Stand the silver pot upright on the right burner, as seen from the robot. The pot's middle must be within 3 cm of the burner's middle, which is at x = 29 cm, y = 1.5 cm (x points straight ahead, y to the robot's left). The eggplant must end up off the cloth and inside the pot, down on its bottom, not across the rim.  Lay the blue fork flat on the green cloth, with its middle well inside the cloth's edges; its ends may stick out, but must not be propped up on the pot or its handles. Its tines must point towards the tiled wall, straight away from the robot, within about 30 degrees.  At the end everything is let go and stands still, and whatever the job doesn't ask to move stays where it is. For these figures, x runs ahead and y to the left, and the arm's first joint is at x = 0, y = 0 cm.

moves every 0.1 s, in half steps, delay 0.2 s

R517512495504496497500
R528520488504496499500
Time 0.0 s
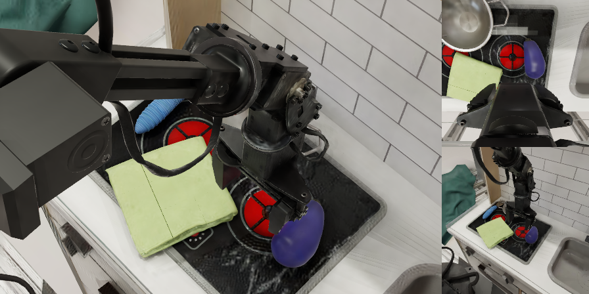C559 R509646321496600494428501569056

R532522486504498499500
R520516488
R517512491502500500500
R517510493504498497500
R519510492
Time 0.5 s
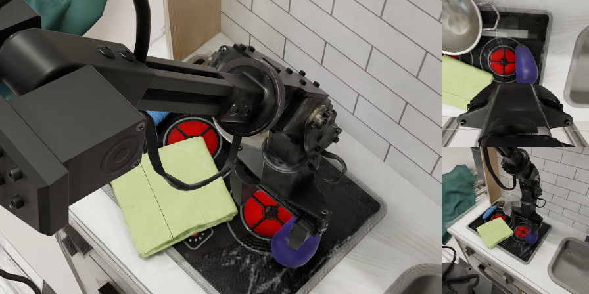C559 R513650319497600496425500566056

R515510493502500500500
R513510493
R513508495504500499500
R515508495
R511506494
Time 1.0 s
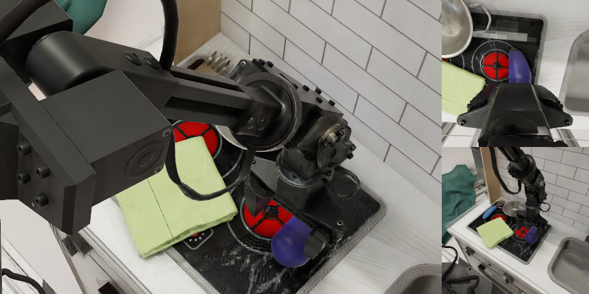C559 R517652318499600498423500563056

R506504497
hold
hold
hold
R502514500
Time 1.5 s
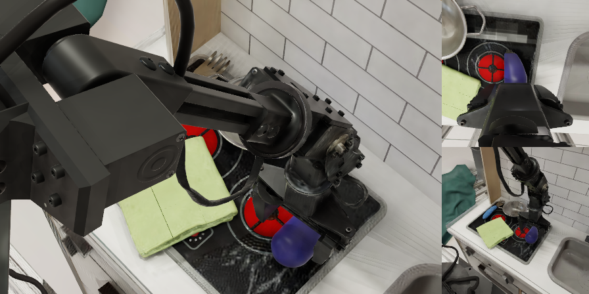C559 R518653317499600499423500563056

R502530500
R500536498
R499532496
R497524496
R497520496
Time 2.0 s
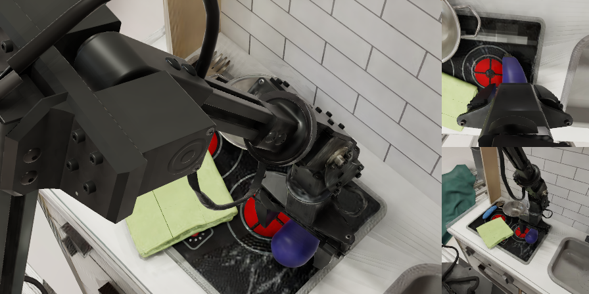C559 R519658318500600500423500564056

R498512498500502502460
R498504498500502502460
R498502498500502500460
R497502496500500500465
R497500496500500500465
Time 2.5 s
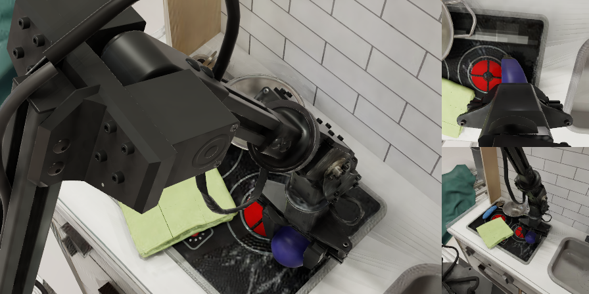C559 R519661318500600500423500564036

R498500498500502500465
R500482500
R500464498
R500446498
R500436500
R502458500
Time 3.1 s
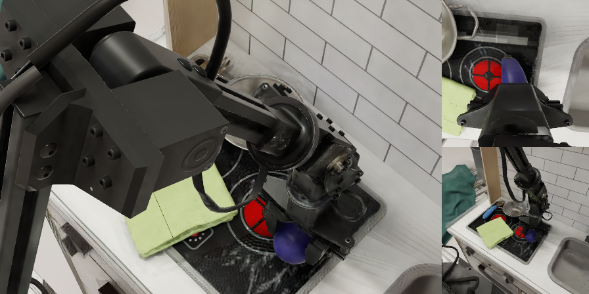C559 R519658318500600501423500564036

R502482500
R502492500
R500492500
R502492498
R500494498
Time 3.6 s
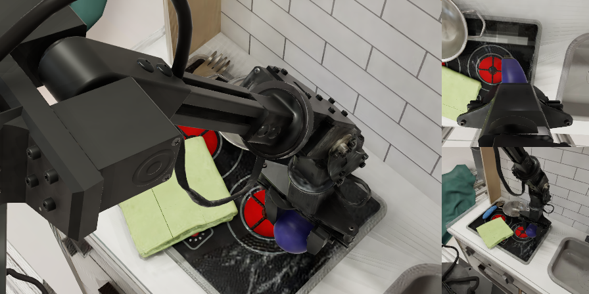C559 R519652318500600501423500564036

R500496500
hold
hold
hold
hold
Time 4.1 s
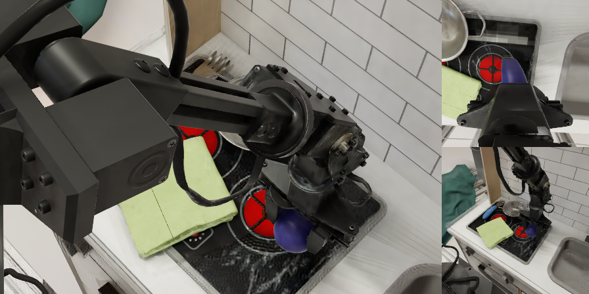C559 R519652318500600501423499564035

hold
R495494517501512496490
R489490535504526491490
R485490550506528487490
R483494560505524483490
R482498563507524482490
R480500565507526484490
R480502563507524484490
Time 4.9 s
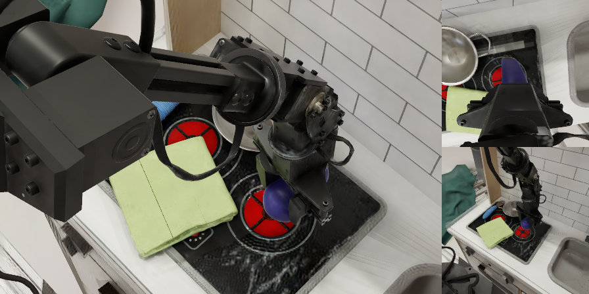C559 R517650324506600501443503582035

R481504561507524484490
R479508559506524487490
R477508560506524487490
R475510560504524487490
R473512560502522487490
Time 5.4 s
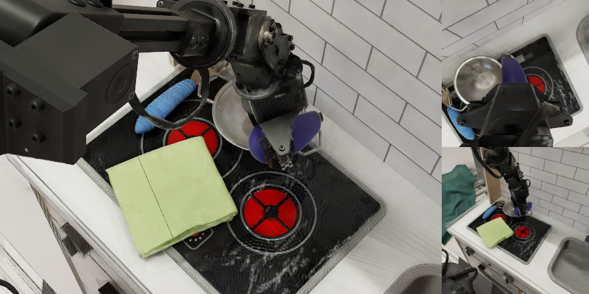C559 R514648340523597504473503596035

R479512539499510494490
R483516528500512492490
R490520522502526489490
R489532516500518492490
R489536508497506494490
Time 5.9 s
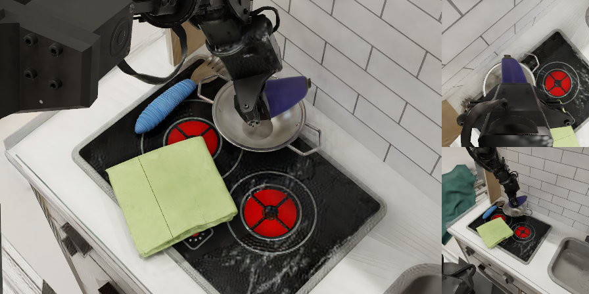C559 R511649351534594502495499600035

R494534501497504496490
R496524501
R494520501
R494522503
R494526501
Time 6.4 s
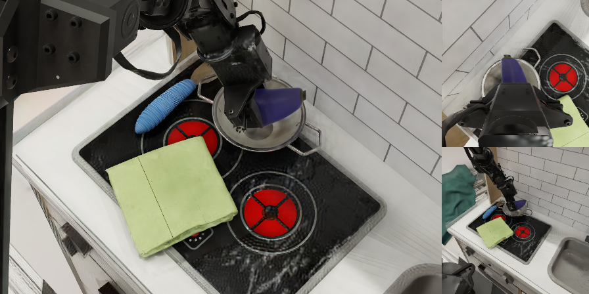C559 R510654351537593497505501600035

R494526501
R494526503
R494520501498496500514
R494514501498496500511
R494510503500496500510
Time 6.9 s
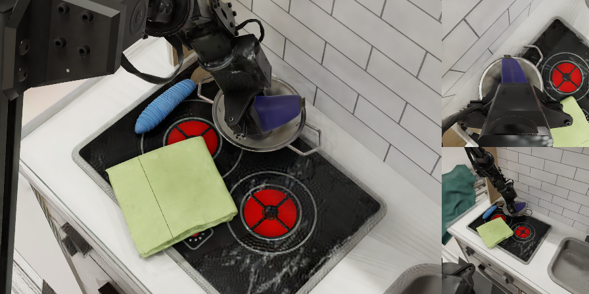C559 R510657351538593497505501600036

R494508503
R494510503
R494510503
R496508501
R496504501
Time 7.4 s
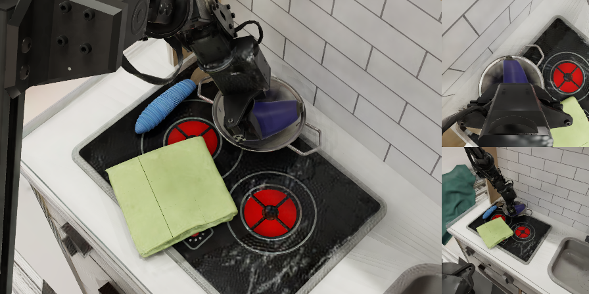C559 R510658351538593498505501600045

hold
hold
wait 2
R492480500
R484462501
R484460501508494509496
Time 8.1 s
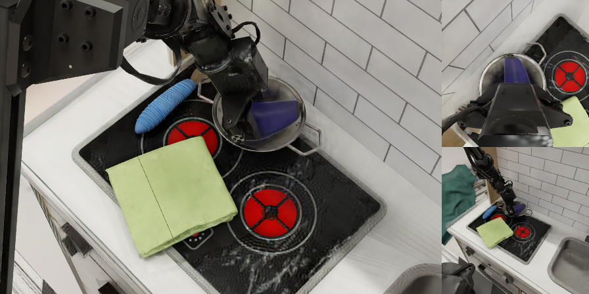C559 R510658352538593498503500600045

R486464501518488519500
R501478485521488522491
R512484479523488522494
R525494462523490522491
R528498458522492520494
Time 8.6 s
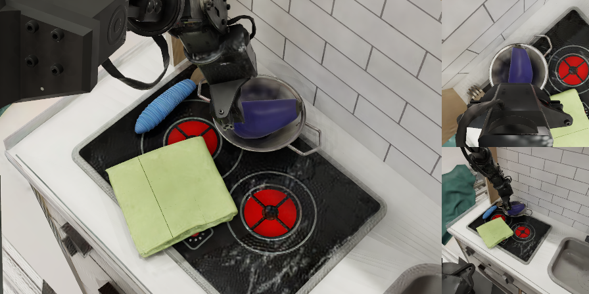C559 R505653353526596512491490599038

R526498466513500514500
R523496473513500512494
R516496478517492513494
R519498474515496513500
R517496480510502508500
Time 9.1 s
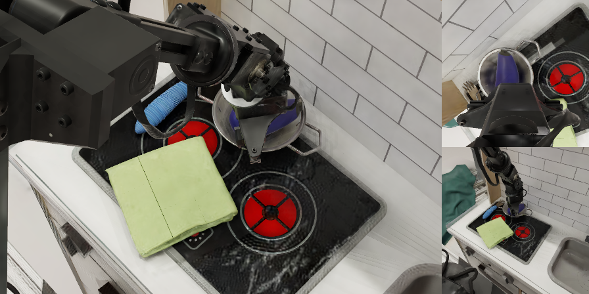C559 R508654346508596527484474595028

R511496484507500507494
R508498486508496509494
R511496484510498510500
R511498482509498513500
R509500482509498513500
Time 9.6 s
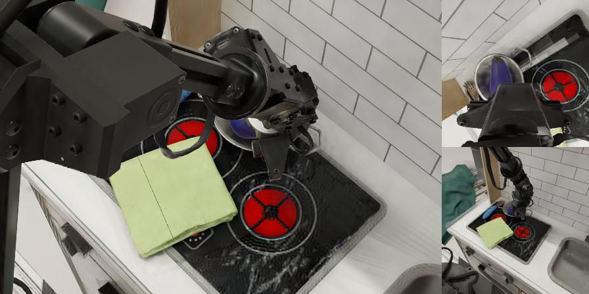C559 R512654343501593536482465592022

R508500486508498509500
R504502491
R499502494
R497500496
R497500496
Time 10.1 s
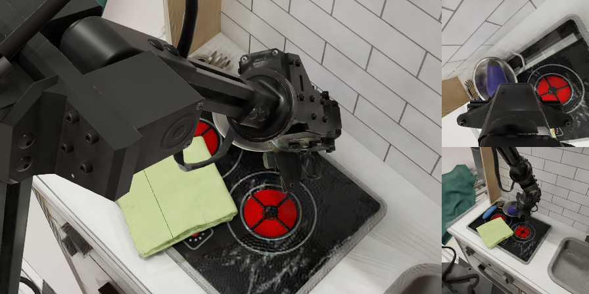C559 R514653341497591541481459589022

R497498496
R497500496
hold
hold
hold
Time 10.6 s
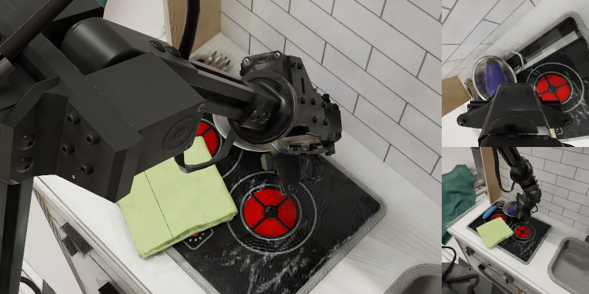C559 R513653341495591541482459589022

hold
R497514507
R496528513
R497536515
R499532515
R499524515
R501518514
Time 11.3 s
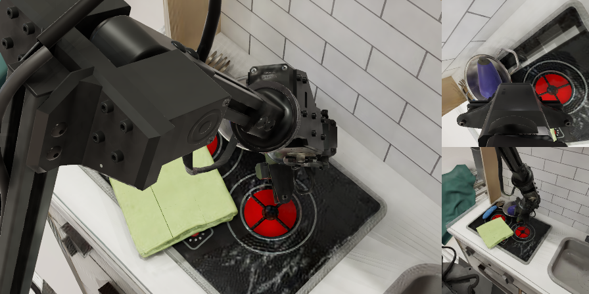C559 R512658341492591541485459590022

R502510510499500496489
R503504506499500496489
R503500506499500496493
R503500506
R503500506
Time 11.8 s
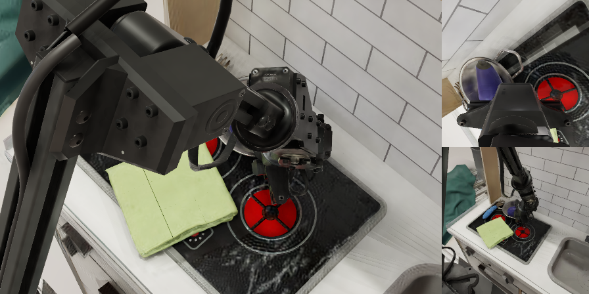C559 R512661342492591540484459590011

R503500506
R501500504
hold
hold
hold
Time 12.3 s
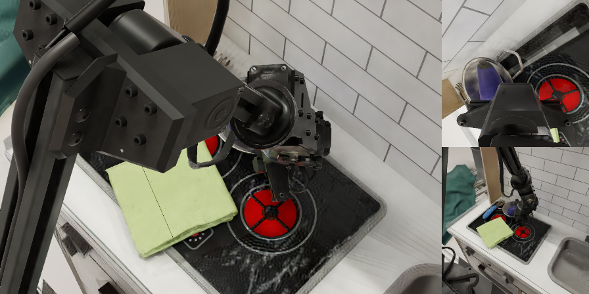C559 R512661343493591541484459590011

hold
R500500502500500500490
R500500500500500500490
R500502498500498500494
R500500500500500500494
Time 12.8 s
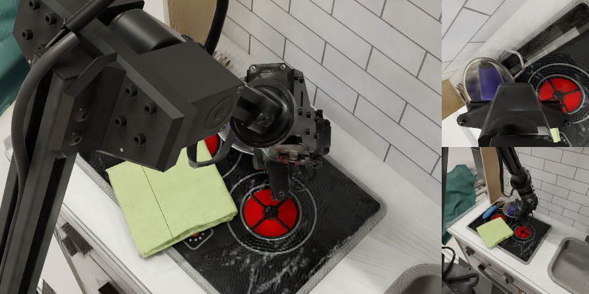C559 R512661343493591541484459590007

R500500500500500500494
R500486500
R502472500
R500458500
R500444502
R500458502
R500478502
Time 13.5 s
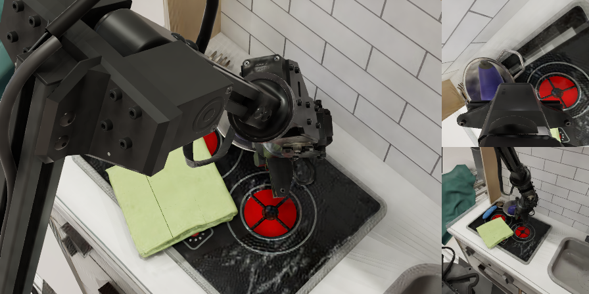C559 R512658343494592539485461591007

R500490500
R500490500
R500490500
R500490500
R500494500
hold
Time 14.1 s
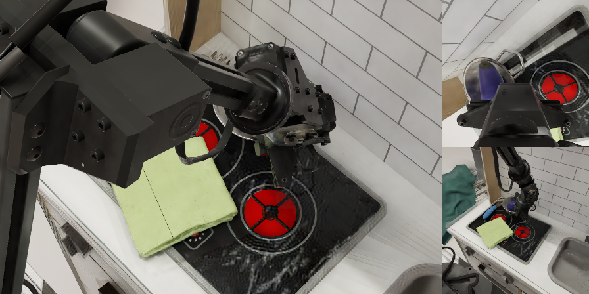C559 R512654343494592540484460590007

hold
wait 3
R506500480500488500494
R516502458500476500494
R526504444500470500494
R530506437500470500494
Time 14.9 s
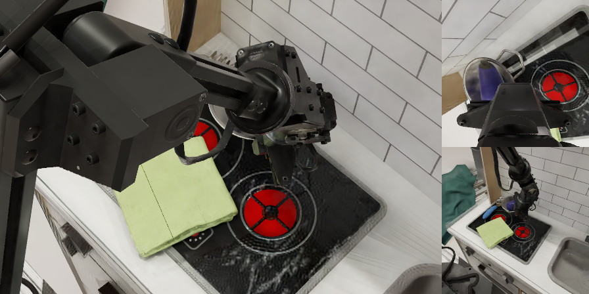C559 R512654342491591540478459588007

R528508435500470500494
R526510436498472500494
R519510460498484500494
R516510466500488502494
R513512465500482502494
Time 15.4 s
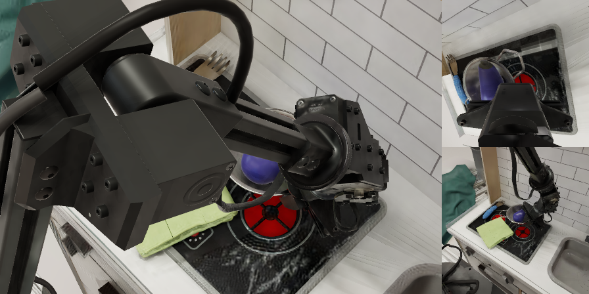C559 R517653329482591536455459579007

R517512462498484502494
R512510477500492502494
R506516489500490502494
R501522494500486502494
R501522494498488502494
